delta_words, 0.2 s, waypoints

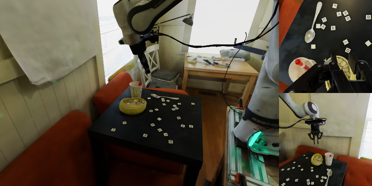R 45 271 780, 37 91 18, 15 13 -98, 27. Camera 520, 0 47 88, 100 -1 0

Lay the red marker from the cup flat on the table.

R left 46 down 33 away 62 tipnear 2 ccw 10 tipright 4
